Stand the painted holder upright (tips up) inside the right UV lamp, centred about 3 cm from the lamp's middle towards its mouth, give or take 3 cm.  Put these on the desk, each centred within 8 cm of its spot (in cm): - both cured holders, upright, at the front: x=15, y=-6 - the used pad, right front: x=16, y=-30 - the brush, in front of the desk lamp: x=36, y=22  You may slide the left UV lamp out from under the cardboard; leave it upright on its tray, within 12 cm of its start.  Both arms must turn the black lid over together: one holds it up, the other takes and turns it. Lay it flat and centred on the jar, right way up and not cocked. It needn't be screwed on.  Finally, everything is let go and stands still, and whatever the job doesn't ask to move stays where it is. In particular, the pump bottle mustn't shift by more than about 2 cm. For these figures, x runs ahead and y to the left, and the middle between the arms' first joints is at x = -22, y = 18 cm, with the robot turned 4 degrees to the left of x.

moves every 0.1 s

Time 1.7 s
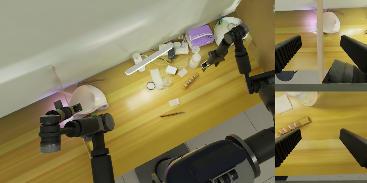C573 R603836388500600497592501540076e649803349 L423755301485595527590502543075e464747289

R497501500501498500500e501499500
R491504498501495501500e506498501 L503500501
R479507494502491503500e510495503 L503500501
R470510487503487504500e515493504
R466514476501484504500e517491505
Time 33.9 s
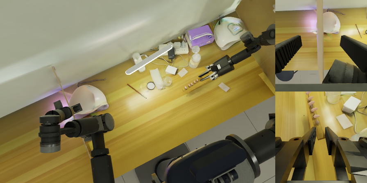C573 R592840373437576481471500596020e649698367 L423755301485595527590502543075e464747289

R505462476
R503478487
R501492498
R500499500
hold
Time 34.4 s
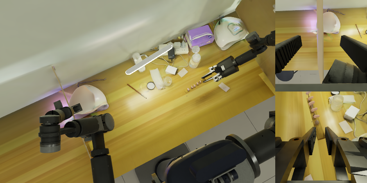C573 R593832368437576481471500596020e652689362 L423755301485595527590502543075e464747289

hold
R503501502500502499490e503500500
R509504508500506497490e508499499
R517508515499511495490e514499498
R526511522499517494490e521498496
R533512527499522492490e526498494
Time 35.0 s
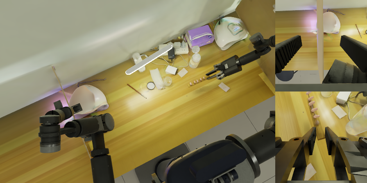C573 R603837377442581493492503600019e659689361 L423755301485595527590502543075e464747289

R541513529499526491490e531497492
R545511531500529492490e535498490
R550510530499532493490e537500489
R553508529500533494490e538501487
R556507526501534495490e539503486
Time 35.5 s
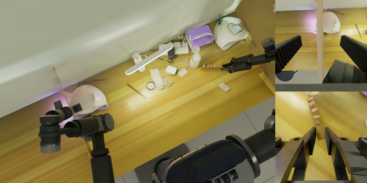C573 R630843394461589522550500587019e676689356 L423755301485595527590502543075e464747289

R554504522502534497490e538504484
R554501519503533498490e537506484
R549499514503530500490e534506484
R546499511503528501490e530507485
R538498508503524501490e525507487
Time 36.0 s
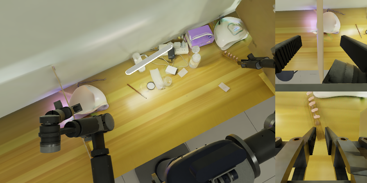C573 R657844403483588544589495545019e693691349 L423755301485595527590502543075e464747289

R530498504503519501490e520506489
R522498502503514501490e515505491
R512499501501508501490e510503494
R503499500e504501498
hold
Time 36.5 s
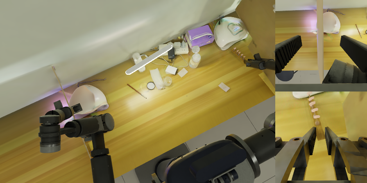C573 R665843404490587549596495528019e699694346 L423755301485595527590502543075e464747289

hold
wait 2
R499502511502501500490e499506504
R495506539506503502490e493517516
R489513564509505504490e486530527
R489519571510506504490e484539531
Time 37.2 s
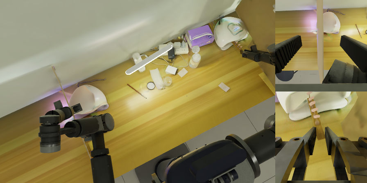C573 R661845425489580559598497522019e696700352 L423755301485595527590502543075e464747289

R492520562508506505490e486539526
R495516538505504504490e491528516
R499509513e496513507
R500504501
hold
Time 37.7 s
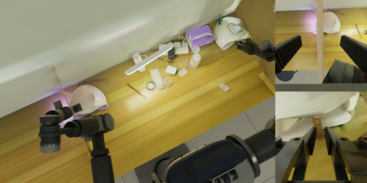C573 R659850439489575565599500517019e692711359 L423755301485595527590502543075e464747289

hold
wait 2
R498504504
R496508508
R496508507
R498505503500500499514
